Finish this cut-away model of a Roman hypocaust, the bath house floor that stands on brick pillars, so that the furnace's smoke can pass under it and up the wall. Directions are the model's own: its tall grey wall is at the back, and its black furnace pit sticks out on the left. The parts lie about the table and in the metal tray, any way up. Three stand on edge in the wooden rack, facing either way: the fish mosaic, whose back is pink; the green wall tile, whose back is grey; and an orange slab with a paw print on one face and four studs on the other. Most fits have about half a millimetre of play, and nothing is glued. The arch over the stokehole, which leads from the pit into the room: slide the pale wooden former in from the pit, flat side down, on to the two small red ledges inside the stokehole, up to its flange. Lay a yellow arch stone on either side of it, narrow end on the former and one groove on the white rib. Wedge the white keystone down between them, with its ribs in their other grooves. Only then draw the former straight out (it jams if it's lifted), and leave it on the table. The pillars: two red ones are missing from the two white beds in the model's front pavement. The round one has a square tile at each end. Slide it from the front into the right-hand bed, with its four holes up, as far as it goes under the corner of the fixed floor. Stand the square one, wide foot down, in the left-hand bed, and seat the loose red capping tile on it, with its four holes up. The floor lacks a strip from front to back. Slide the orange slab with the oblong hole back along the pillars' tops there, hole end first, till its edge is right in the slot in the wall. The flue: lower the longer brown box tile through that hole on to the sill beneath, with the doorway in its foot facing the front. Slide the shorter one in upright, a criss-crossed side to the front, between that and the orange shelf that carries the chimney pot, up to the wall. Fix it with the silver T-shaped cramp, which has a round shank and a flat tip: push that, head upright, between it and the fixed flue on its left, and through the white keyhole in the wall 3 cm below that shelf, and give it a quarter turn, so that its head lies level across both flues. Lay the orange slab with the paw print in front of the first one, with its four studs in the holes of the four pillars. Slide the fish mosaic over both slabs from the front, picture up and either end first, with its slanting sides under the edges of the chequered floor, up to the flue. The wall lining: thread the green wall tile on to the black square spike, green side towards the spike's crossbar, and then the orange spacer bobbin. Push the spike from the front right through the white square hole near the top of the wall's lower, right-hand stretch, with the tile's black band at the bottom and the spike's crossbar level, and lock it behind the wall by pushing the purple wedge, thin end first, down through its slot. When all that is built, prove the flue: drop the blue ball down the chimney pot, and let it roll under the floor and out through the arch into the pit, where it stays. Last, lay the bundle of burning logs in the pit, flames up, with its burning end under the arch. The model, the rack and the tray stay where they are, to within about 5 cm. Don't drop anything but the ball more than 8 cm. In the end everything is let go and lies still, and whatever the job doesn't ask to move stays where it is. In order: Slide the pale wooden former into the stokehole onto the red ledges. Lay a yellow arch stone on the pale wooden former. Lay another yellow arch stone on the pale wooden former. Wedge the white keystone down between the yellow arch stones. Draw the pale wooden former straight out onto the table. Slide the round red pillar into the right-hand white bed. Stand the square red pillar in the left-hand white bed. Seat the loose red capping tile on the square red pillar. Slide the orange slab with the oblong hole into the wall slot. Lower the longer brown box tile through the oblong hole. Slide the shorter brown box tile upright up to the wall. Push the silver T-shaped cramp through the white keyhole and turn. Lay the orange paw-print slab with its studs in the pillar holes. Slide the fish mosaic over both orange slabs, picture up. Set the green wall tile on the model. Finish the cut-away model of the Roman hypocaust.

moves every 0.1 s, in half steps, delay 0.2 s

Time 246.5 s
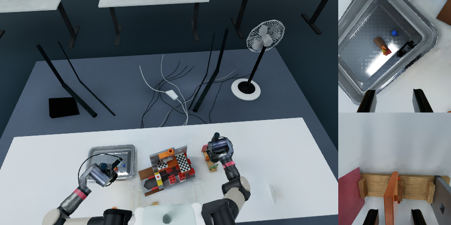C555 R571834392498599511522511403038e585769321 L404813356497594535576525439046e375746278

R496514502
R498510502
R498506502498500500462
R498502502500500500462
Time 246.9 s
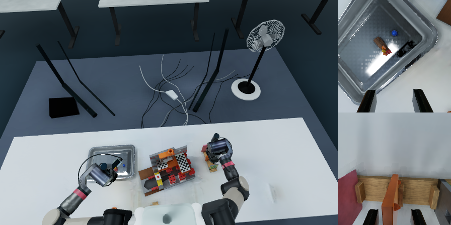C555 R571837392498599511522511403038e584769321 L404813356497594535576525439046e375746278

R498500502500498500476
R498500500500498500491
R498500502500500500491
R498500502500500500491
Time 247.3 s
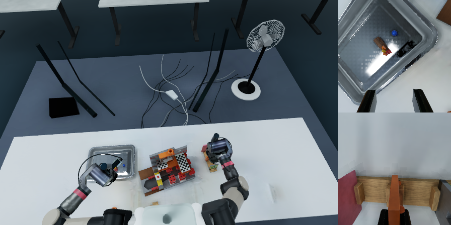C555 R571837392498599510523511403010e583769322 L404813356497594535576525439046e375746278

R498492500
R498486500
R502480500
R504480498
R502480498
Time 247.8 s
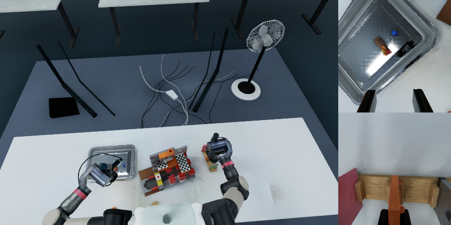C555 R571835392498599510523510403010e584769322 L404813356497594535576525439046e375746278

R502480498
R502480498
R502488498
R502496498
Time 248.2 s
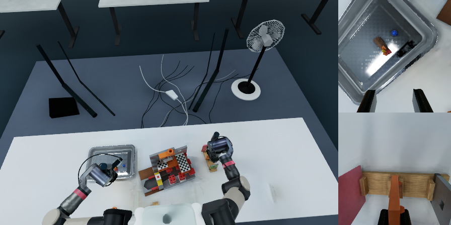C555 R571831392498599510523511403010e585768321 L404813356497594535576525439046e375746278

hold
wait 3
R501470490514500505491
R499440480529498510491
R498430470535496510491
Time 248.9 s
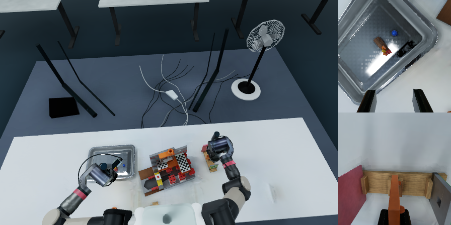C555 R570828391496599514523515404010e588769317 L404813356497594535576525439046e375746278

R492434467535498510491
R484438467535498510491
R478442466537498511491
R472450466537498511491
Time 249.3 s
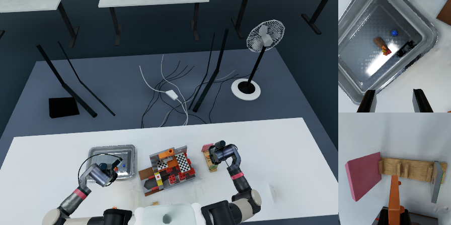C555 R568814385488591539522541411010e597771301 L404813356497594535576525439046e375746278

R464456465535498510491
R470470472526498508491
R475482480518498505491
R479488484516500505491
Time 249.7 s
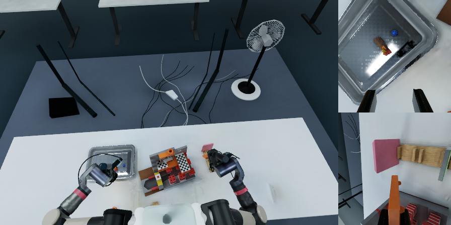C555 R562804379481578559520562424010e599775285 L404813356497594535576525439046e375746278

R477488484516500505491
R481490487514500505491
R479492488514498505491
R475496486514498505491
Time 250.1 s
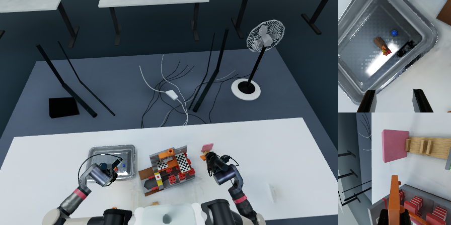C555 R558802376479570568518571432010e596777277 L404813356497594535576525439046e375746278

R473496484514498505491
R473496484516498505491
R473496486516500505491
R483500491508500505491
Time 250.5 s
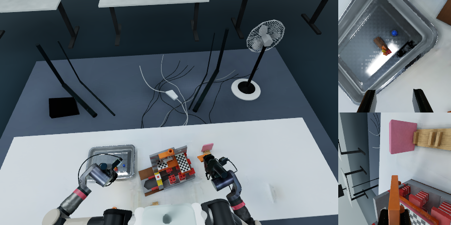C555 R553800374476562575517579441010e593779270 L404813356497594535576525439046e375746278

R481500491508498505491
R477500490512498503491
R471504486512500505491
R471504486512500505491
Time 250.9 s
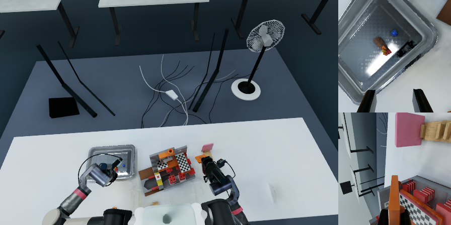C555 R549800372474555579515583447010e588781263 L404813356497594535576525439046e375746278

R471504486512498505491
R475502488512498505491
R477506490510500503491
R475510490510500503491
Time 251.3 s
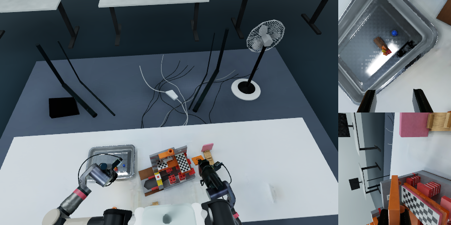C555 R544800369472547583513588454010e583782257 L404813356497594535576525439046e375746278

R471510488510500505491
R473510488510500505491
R473510488510498505491
R473510488510498503491
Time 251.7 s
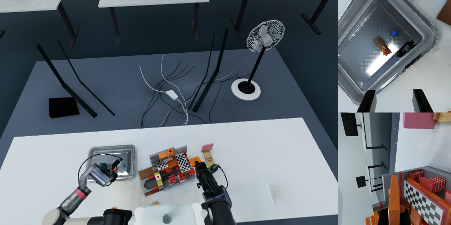C555 R539802367471540587511592461010e577782252 L404813356497594535576525439046e375746278

R477510490510500503491
R476510492510500505491
R475514490508500503491e489498489
R473514490508500503491e489500491
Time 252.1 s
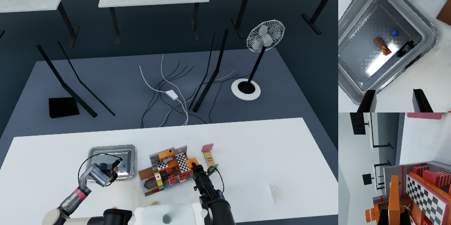C555 R534803365469533589509594468010e573782248 L404813356497594535576525439046e375746278

R471514490510498503491
R473514490510498505491
R475516490508498503491
R474514492508500503491
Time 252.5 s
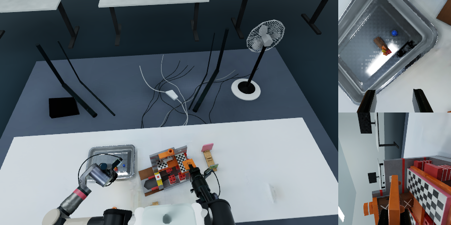C555 R529806364468526591507596475010e570782246 L404813356497594535576525439046e375746278

R474512492508500503491
R474514492508500503491
R476516492508500503491
R474516492508498505491
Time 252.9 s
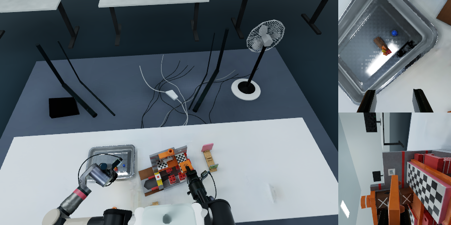C555 R524809362468520592506598480010e566783244 L404813356497594535576525439046e375746278

R474516492508498503491
R474516494508500503491
R472514494508500503491
R474514494508498503491
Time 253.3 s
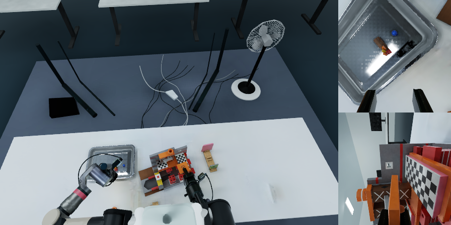C555 R520812360467515593504599486010e562783244 L404813356497594535576525439046e375746278

R476512496508498503491
R482508497506500502491
R482506497506500502491
R484508497
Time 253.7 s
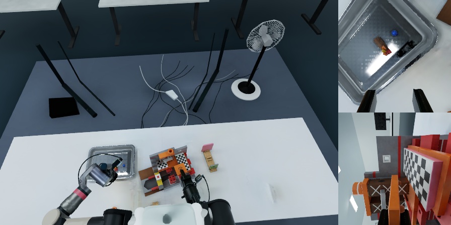C555 R516815359466510594503599490010e558784245 L404813356497594535576525439046e375746278

R482510499504500502491
R484508499506500502491
R484506499
R486506499504498500491e505506510
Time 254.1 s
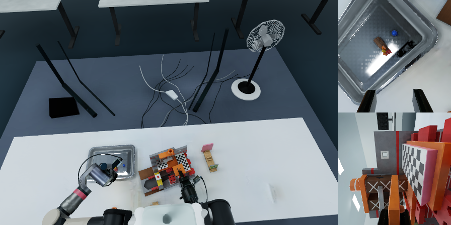C555 R513817359466507594501600493010e556785246 L404813356497594535576525439046e375746278

R486504499e507506513
R488506497504498502491
R488502497
R490504499
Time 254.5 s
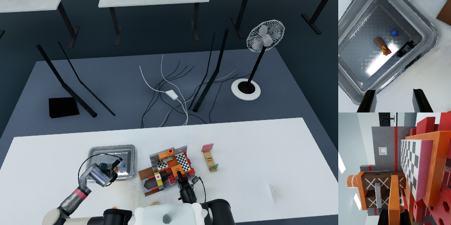C555 R511819358466505594501600495010e556786247 L404813356497594535576525439046e375746278

R490502499504500500491
R490502499
R490502499e509504511
R492500501e513504513
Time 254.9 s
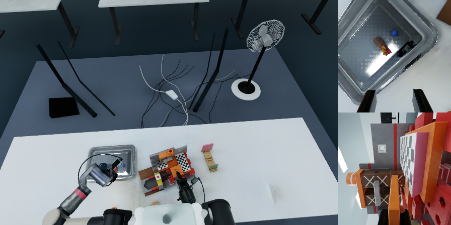C555 R510820358466503594501600497010e556786248 L404813356497594535576525439046e375746278

R492500499
R492500499504498500491
R492502499
R494502500
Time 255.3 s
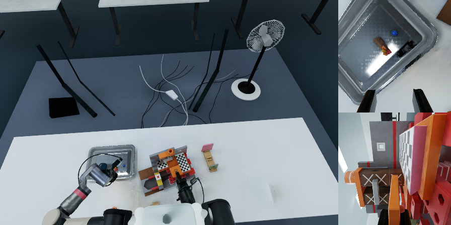C555 R509820358466502594501600498010e557787249 L404813356497594535576525439046e375746278

R494500500
R492500499502500502491
R492500499e513504513
R492500499e517506515
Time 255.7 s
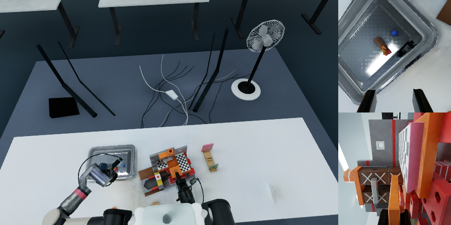C555 R508821357465502594500600498010e557787250 L404813356497594535576525439046e375746278

R492500499504498500491
R492500499
R494500500
R496498500
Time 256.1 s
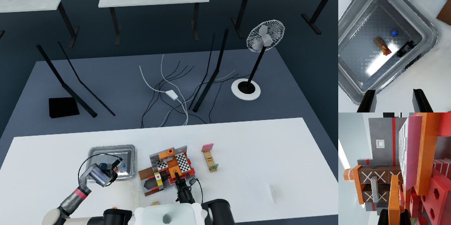C555 R507821357465500594500600500010e559788252 L404813356497594535576525439046e375746278

R496498502
R498498502
hold
hold
hold
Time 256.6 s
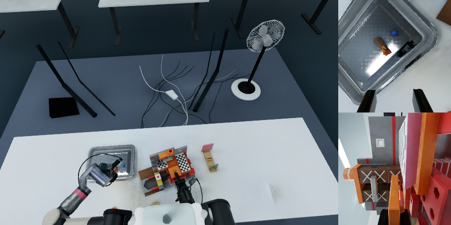C555 R507821357465500594500600500010e559788253 L404813356497594535576525439046e375746278

R500504502
R502510504
R504510506
R506510506
R506510506500500502491e519504519
R506512506e521504521
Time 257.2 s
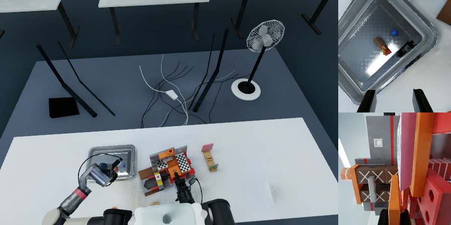C555 R507823358465500594500600500010e559789254 L404813356497594535576525439046e375746278

R502508502
R502506502
R500506500
R500508500
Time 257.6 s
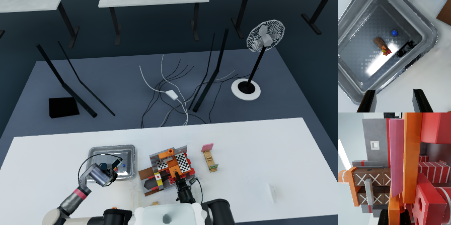C555 R508825359465499594499600500010e562789257 L404813356497594535576525439046e375746278

R500508500e513502515
R500504502e515502515
R500502504
R502502504
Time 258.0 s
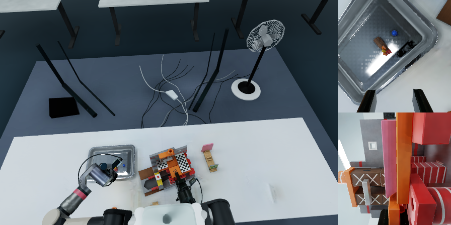C555 R508826359465499594499600500010e562790259 L404813356497594535576525439046e375746278

R502502504
R502500504
R504500506
R504502506e513502513
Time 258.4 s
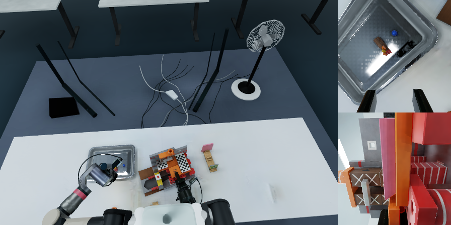C555 R508826360465499594499600500010e563790260 L404813356497594535576525439046e375746278

R502504504e515502515
R500504502
R500504502
R500504502
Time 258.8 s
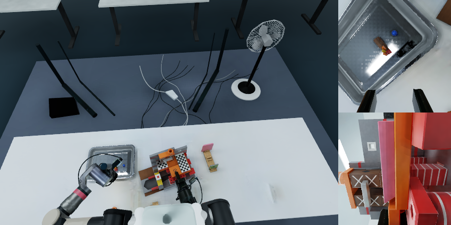C555 R508826360465499594499600500010e565790262 L404813356497594535576525439046e375746278

R500506500
R500506500
R500504500e511500513
R500504500e513500515
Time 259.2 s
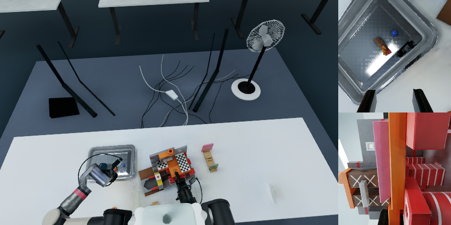C555 R508827360465499594499600500010e565790262 L404813356497594535576525439046e375746278

R500504500
R500504500
hold
hold
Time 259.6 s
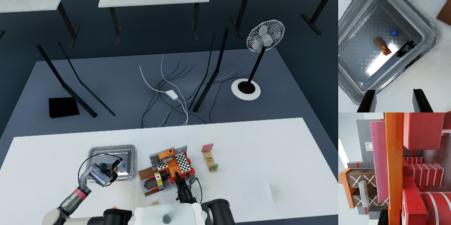C555 R508827360465499594499600501010e566790264 L404813356497594535576525439046e375746278

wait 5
R500502500500500500514
R500500500500500500508
R500498500500500500506
hold
hold
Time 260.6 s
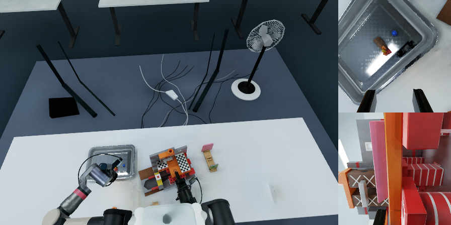C555 R508827360465499594499600501018e566790264 L404813356497594535576525439046e375746278

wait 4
R510502479e507494484
R524502438e521482457
R527504426e526478450
R513504457e512488471
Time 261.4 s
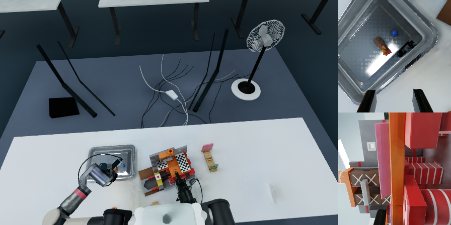C555 R510827355465498594499600501018e567789261 L404813356497594535576525439046e375746278

R503498488
hold
hold
hold
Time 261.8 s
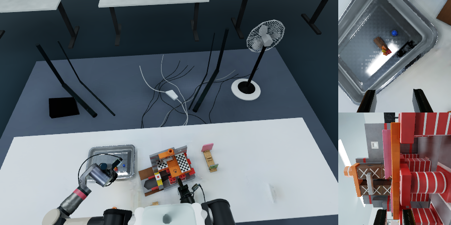C555 R512827350465499594499600501018e570787256 L404813356497594535576525439046e375746278

hold
R505502490e504496494
R512502469e511490483
R513502461e515488481
R506502476e509492489
R502500494
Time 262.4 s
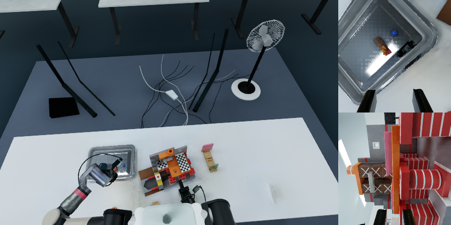C555 R514827345465499594499600501018e571786255 L404813356497594535576525439046e375746278

hold
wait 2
R523500510498500494500e514496501
R580500532497500480500e552480502
R636490556499496464500e590462508
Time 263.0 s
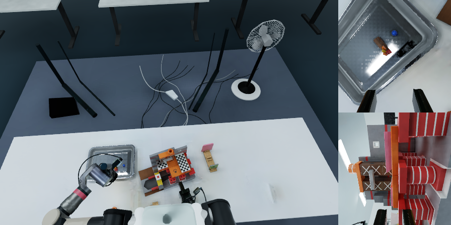C555 R515827345465500594500600500018e576784254 L404813356497594535576525439046e375746278

R656468567499492456500e607444514
R632452561501490460500e597440517
R579458540502492474500e563456512
R531482516501496488500e526480506
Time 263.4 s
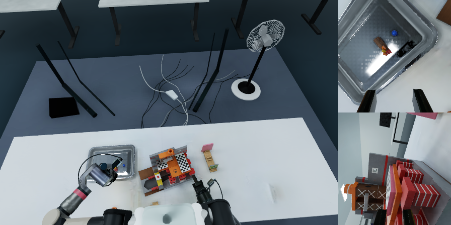C555 R542822357462511592527596500018e589777255 L404813356497594535576525439046e375746278

R506498502
hold
hold
hold
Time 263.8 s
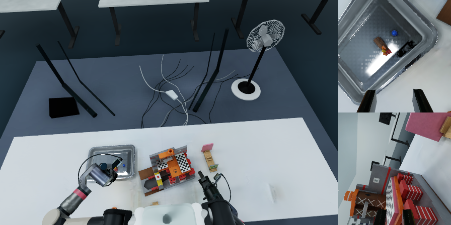C555 R546820359461512591532595501018e595773257 L404813356497594535576525439046e375746278

R498502504e498502502
R495506516496496496500e499506512
R490512535495492492500e502510528
R488512553495490486500e505514546
R487514567493488481500e506514559
R488512579491488479500e505514571
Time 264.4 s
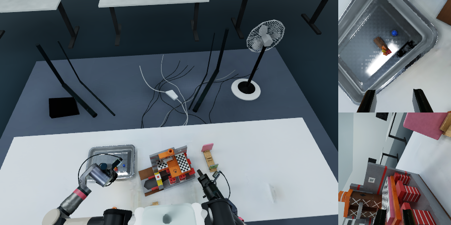C555 R545823365458518589538593499018e596775262 L404813356497594535576525439046e375746278

R492506592492488477500e503512578
R495498598490488475500e502508586
R503488602490490471500e500502588
R509478603492492473500e500496590
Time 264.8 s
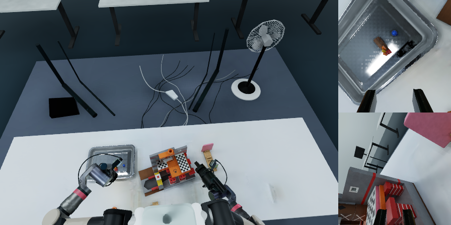C555 R543826381454533583553584496018e596776277 L404813356497594535576525439046e375746278

R515468601494496472500e498490590
R517462595492498473500e494486586
R520454590492500475500e492482580
R521450578493502479500e493480570
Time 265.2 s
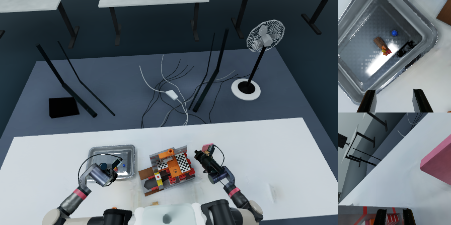C555 R546821401460548578570571492018e596775294 L404813356497594535576525439046e375746278

R519448566495504484500e494478560
R518454551495504488500e495480548
R513464537497502490500e495484536
R508478523498502494500e496490522
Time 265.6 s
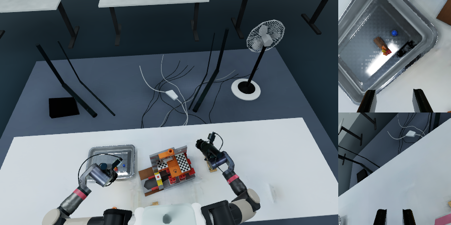C555 R550812414468557576578561487018e595772305 L404813356497594535576525439046e375746278

R503490510e497496508
R500496504
R500498502
hold
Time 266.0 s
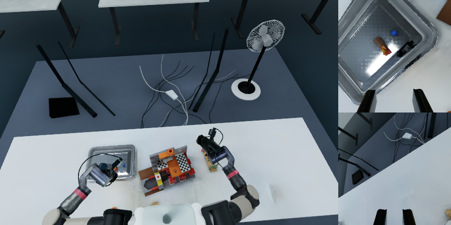C555 R551810417470559575580559485018e594770309 L404813356497594535576525439046e375746278

hold
R504500504498502500500e498500504
R521504516494510500500e491500511
R544506529486520499500e482500525
R562506534478530500500e473496536
R570506535474538504500e469492546
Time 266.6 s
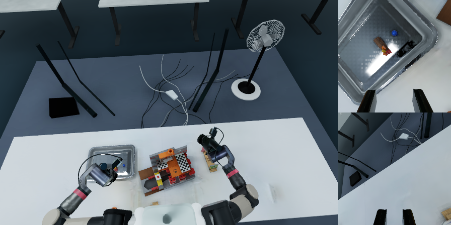C555 R556811419476563574579557476018e592770312 L404813356497594535576525439046e375746278

R568510525468544506500e462490551
R561514510461546509500e456486555
R544514495457546513500e452480557
R526514478453546517500e452476557
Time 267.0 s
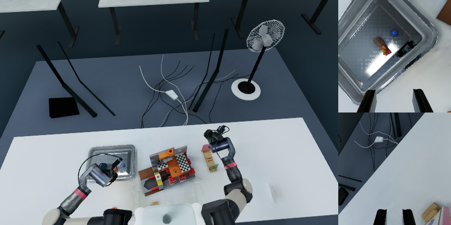C555 R571814424495579561564549441018e585768321 L404813356497594535576525439046e375746278

R501510464453540519500e452472553
R483508453455534519500e455472545
R471504450457530517500e457474539
R465500453463522515500e464474532
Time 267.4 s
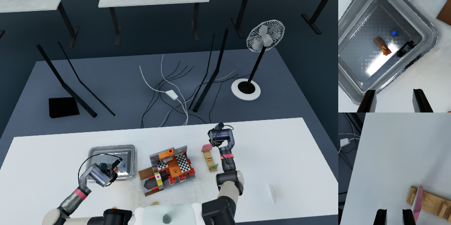C555 R574817416499595530536529411018e576763332 L404813356497594535576525439046e375746278

R466494464471514512500e472480524
R480496477481508507500e483486515
R488496493494504504500e494494506
hold
